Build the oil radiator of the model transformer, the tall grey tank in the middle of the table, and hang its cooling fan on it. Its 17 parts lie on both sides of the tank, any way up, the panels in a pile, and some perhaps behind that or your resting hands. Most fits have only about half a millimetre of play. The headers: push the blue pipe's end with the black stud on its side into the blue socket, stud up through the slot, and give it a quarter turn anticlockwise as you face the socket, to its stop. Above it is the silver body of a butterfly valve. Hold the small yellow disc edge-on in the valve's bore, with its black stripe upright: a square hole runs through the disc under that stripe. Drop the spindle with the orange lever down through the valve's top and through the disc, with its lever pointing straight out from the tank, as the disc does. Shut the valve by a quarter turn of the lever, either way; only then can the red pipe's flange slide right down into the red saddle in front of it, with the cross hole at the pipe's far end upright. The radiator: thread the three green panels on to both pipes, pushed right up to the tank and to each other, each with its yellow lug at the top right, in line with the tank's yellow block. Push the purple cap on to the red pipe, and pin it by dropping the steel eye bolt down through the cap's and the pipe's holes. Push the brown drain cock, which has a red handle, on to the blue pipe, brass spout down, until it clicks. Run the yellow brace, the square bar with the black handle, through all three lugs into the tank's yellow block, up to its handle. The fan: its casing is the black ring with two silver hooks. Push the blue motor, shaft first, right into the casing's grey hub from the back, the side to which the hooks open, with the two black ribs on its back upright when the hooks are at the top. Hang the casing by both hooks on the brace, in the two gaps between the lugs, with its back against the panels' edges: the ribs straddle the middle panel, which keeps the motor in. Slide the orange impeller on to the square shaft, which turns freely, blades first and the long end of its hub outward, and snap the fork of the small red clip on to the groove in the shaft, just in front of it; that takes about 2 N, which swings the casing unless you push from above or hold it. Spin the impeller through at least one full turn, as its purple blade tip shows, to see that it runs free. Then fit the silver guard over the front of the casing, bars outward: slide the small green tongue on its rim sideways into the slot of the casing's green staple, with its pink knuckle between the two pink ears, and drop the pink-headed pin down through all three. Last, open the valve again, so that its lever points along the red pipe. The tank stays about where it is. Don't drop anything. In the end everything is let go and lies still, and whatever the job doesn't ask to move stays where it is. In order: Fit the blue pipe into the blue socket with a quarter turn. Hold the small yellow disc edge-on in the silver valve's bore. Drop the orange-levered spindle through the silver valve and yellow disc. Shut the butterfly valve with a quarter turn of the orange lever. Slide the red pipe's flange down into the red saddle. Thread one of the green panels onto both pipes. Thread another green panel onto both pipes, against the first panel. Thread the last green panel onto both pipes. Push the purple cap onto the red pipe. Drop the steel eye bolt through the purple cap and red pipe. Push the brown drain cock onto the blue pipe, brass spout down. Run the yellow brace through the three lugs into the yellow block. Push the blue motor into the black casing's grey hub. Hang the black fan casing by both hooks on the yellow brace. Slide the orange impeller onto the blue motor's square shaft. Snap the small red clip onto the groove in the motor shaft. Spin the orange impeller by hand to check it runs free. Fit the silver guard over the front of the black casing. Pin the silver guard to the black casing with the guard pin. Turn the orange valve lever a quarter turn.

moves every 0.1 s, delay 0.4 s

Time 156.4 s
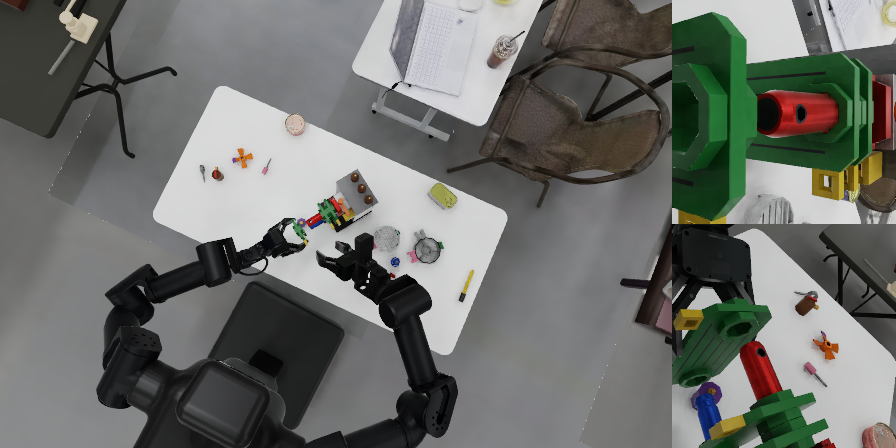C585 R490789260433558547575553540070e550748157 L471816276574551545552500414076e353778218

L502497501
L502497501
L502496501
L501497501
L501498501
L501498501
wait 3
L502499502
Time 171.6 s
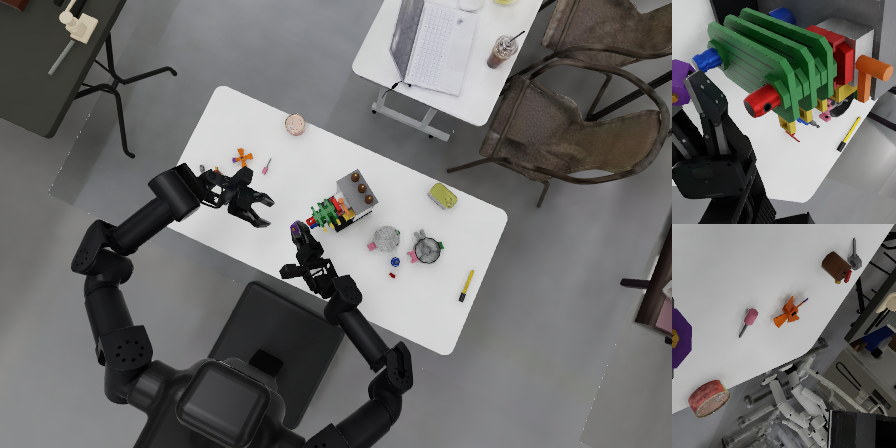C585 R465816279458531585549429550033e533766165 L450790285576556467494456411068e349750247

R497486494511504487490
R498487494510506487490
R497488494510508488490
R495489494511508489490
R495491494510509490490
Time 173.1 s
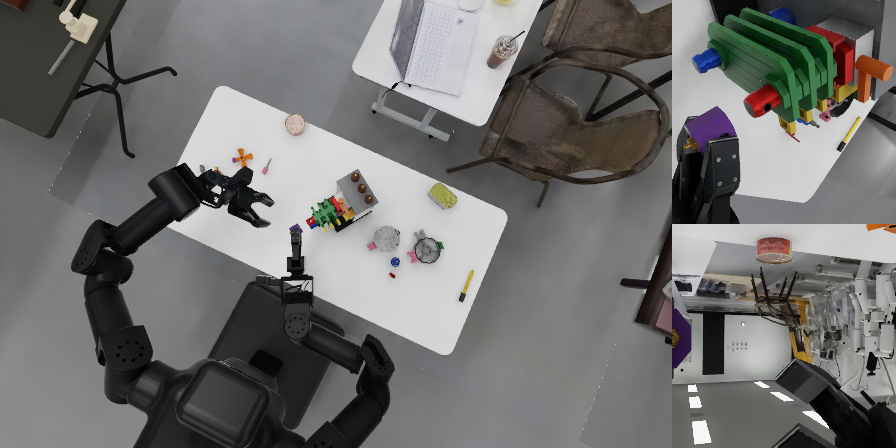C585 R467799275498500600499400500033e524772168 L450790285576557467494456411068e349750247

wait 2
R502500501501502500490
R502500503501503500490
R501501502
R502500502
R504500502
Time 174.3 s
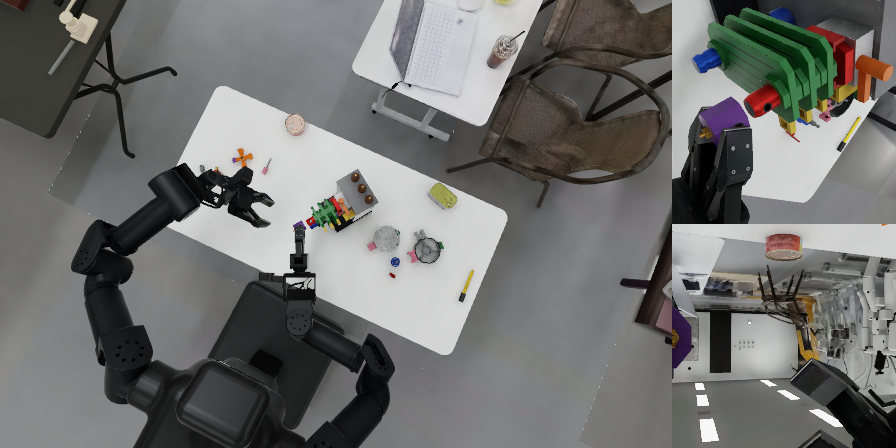C585 R470799278500499600499400499033e524772168 L450790285576557467494456411068e349750247

R503499502
R503499502
R504499502
R506500502
R507500504
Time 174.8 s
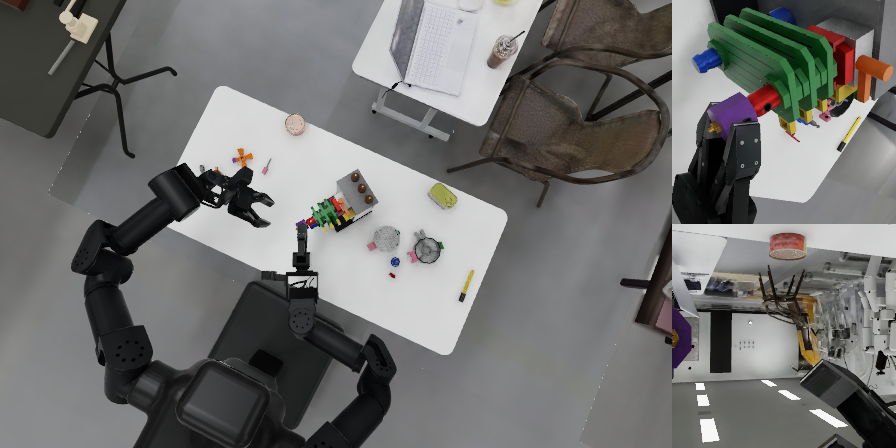C585 R472799279500499600499400499033e525772168 L450790285576557467494456411068e349750247

R508499504
R509499503
R500500500500500500490
R500500500
hold
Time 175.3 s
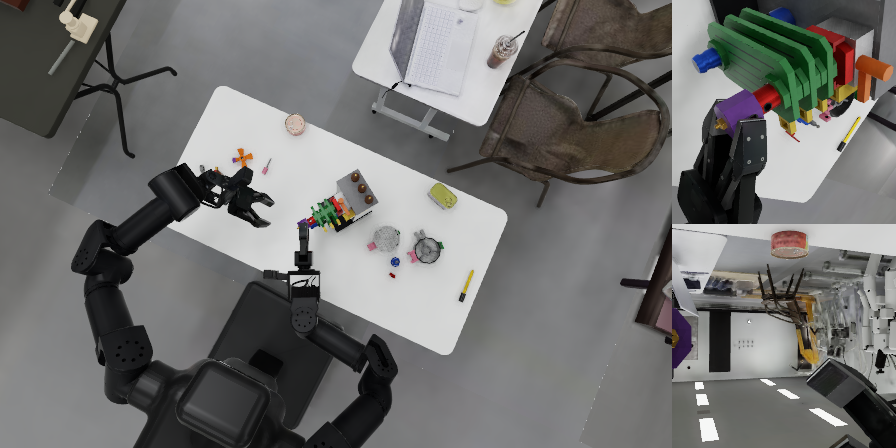C585 R473799280500499600500400499033e526771168 L450790285576557467494456411068e349750247

hold
hold
hold
R501500501500501500490
R501500501500502500490
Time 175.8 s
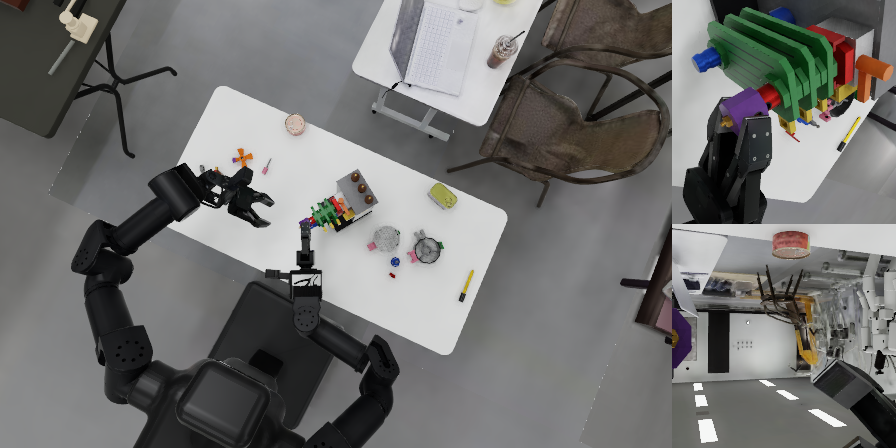C585 R474799280499499600500400499033e526771167 L450790285576557467494456411068e349750247

R503500502
R505500503
R506500504
R506499504
R505499503
R505499502
R504500501
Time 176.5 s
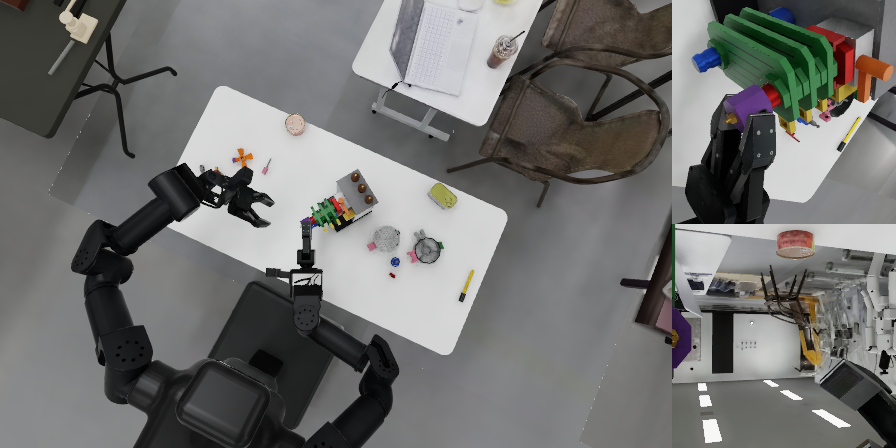C585 R476799281501499600500400499033e526771168 L450790285576557467494456411068e349750247

R502500501
hold
hold
hold
hold
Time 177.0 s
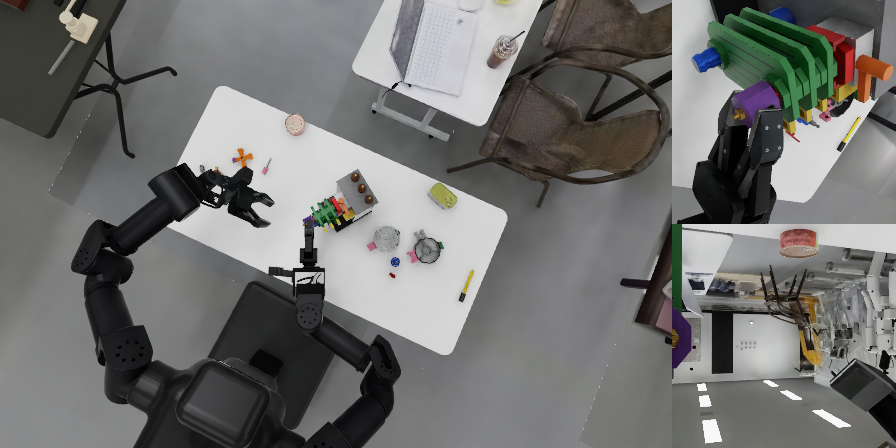C585 R477799282501499600500400499033e527770167 L450790285576557467494456411068e349750247

hold
R501500500500501499526
R501500500500501499526
R499500500500499500519
R498500499500499500505
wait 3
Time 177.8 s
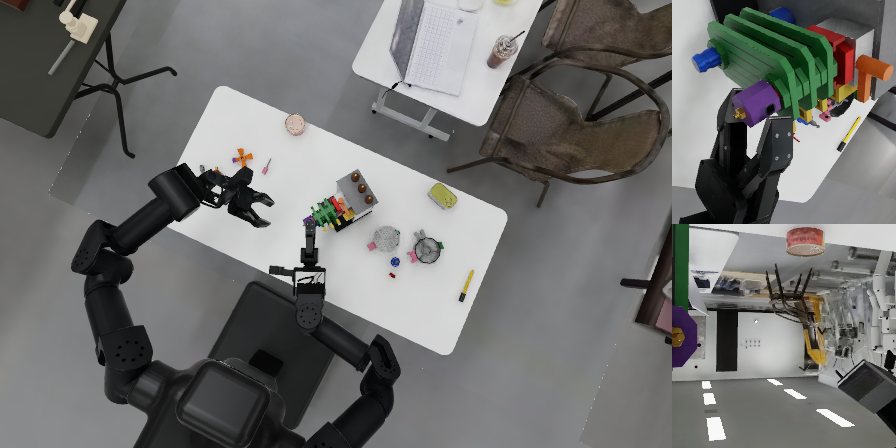C585 R478798282502499600499400499055e527770168 L450790285576557467494456411068e349750247

R499500491 L493504505500495502500
R499500483 L486508509500491503500
R501502473498499502500 L477512513500486505492
R502501468497499504500 L472516516500483507492
R502501479498499503500 L481510509500490505494
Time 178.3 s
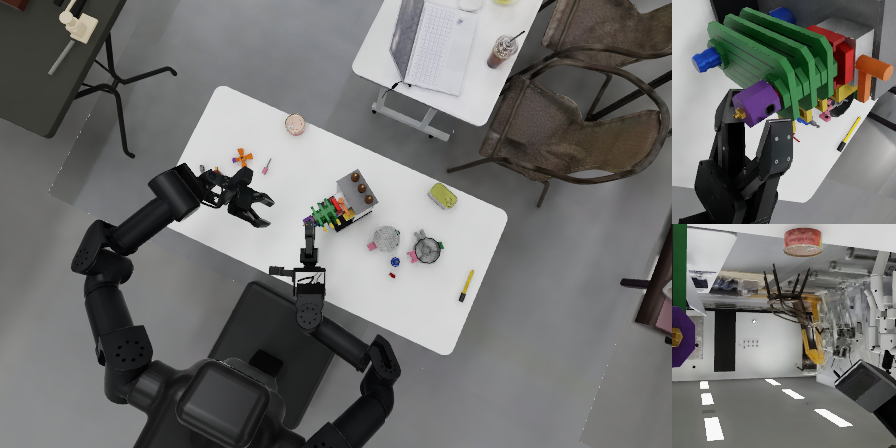C585 R478798281502499600499400499057e527770167 L449790285576557468496456410068e349750247

R503498492495497507500 L481510509500490505492
R507494497491495513500 L476513514501485506493
R512489499490495515505 L469517517500482507490
R514488500491495514505 L470517516500482507493
R509490501496497508500 L482510509500490504495
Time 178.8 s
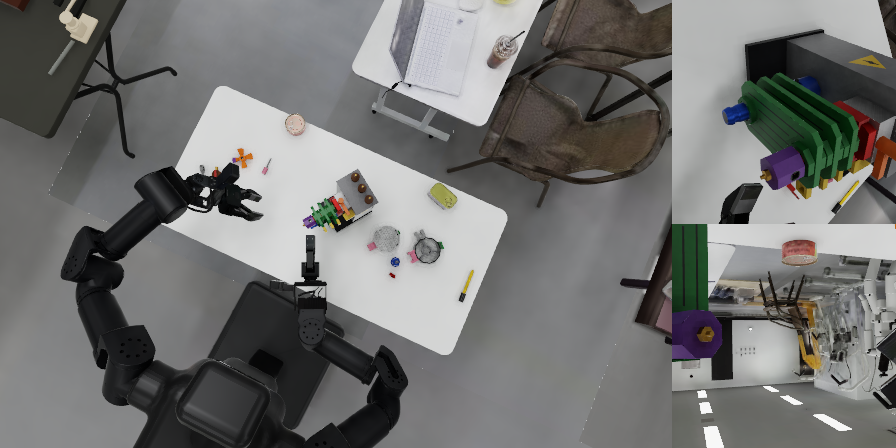C585 R478798271499503600504400503057e533769160 L440796292576564486520457412060e343750243

R510491501495497508500 L481510508500490504492
R507494499491495513500 L475514514500484506493
R510492501496498507500 L481510509499490505500
R509493501496497508500 L482510509499490504494
R508496498491495513500 L476513515501484506494
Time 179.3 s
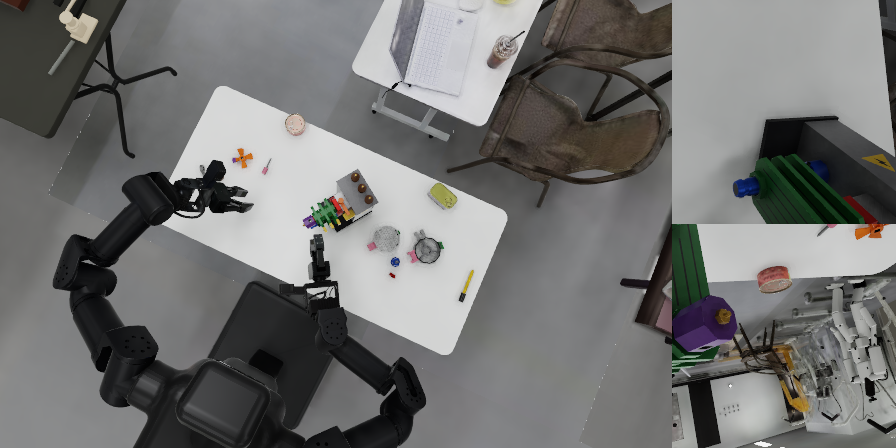C585 R482796270488517598525405520062e541763153 L428802299570571506546461420048e338751238

R512494501495498507500 L482511509500489504500
R511494502495498507506 L483511507499490504495
R508497499491495513506 L476514514500485506500
R511496501496498508500e503497492 L483510509500490503500
R512497502495498507500e502498493 L483510509499489503500e498502496
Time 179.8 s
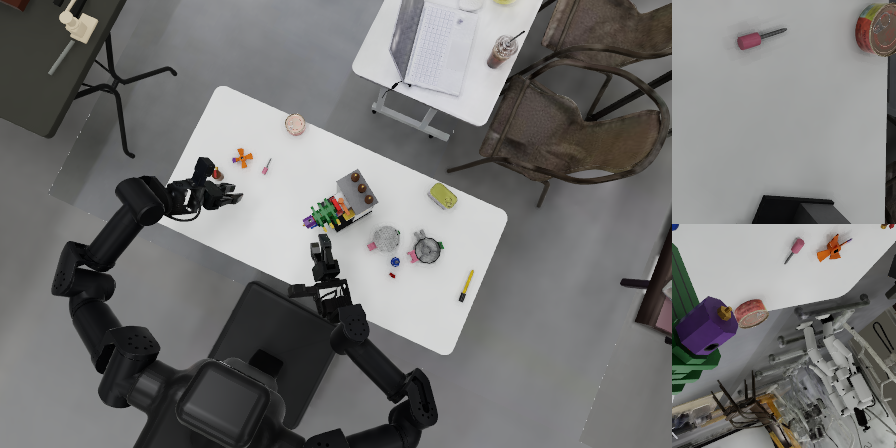C585 R485794269476527593540415534062e546757149 L417808306559577522567467434038e336753234

R507500498490495513500 L476513515500484506500
R514497500491495514500 L470517517500482507500
R515498500491495514500 L472517516500482506500
R512499501495498508500 L483510509500490504500
R511498502495498507500 L484509509500490503500
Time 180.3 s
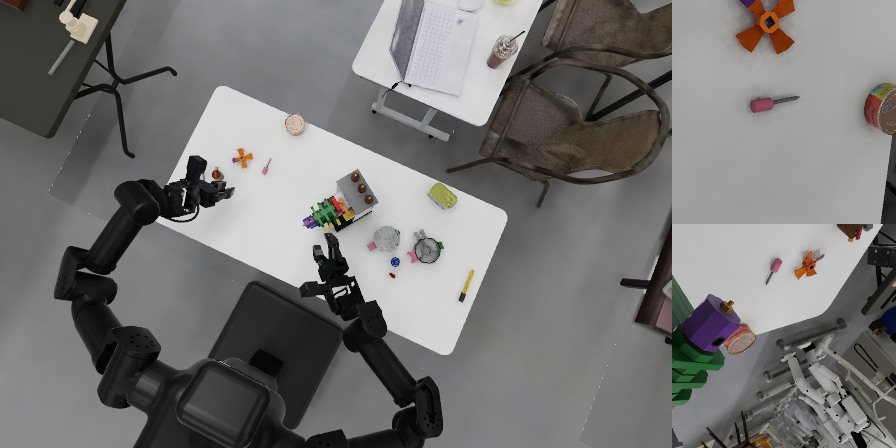C585 R487793268464533587552429549068e548755146 L407813312546582534583474450034e336756232

R508499499491495512500 L476512515500484506500
R513499501490496514500 L472517516500481507500
R513500501491496514500 L474515516501482506500
R509500502495498508500 L485508510500490503500
R508502502495498507500 L487507509500491502500
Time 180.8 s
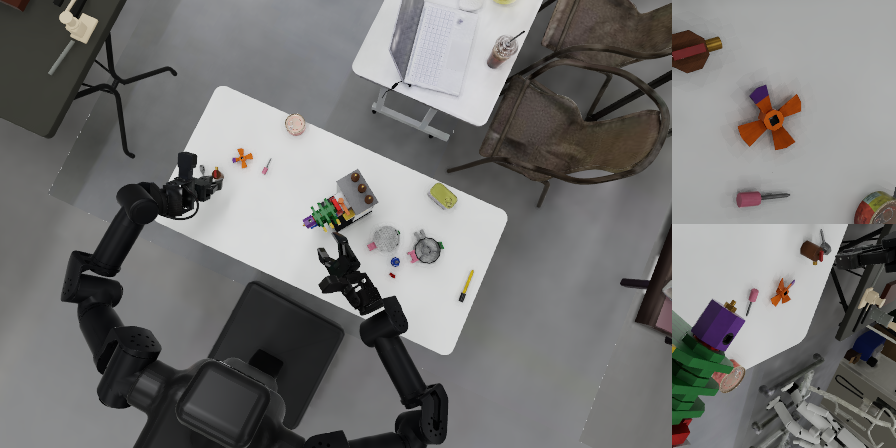C585 R491792267449536578560450563068e550753145 L395820319526586544595484474034e338760230

R505501500494496509500 L483507511501489504500
R508502501495498508500 L484509509500490504500
R506500501497499505500 L490505507500493502500
R505501500496498506500 L492504507500494502500
R505501500495498507500 L492504506500495502500
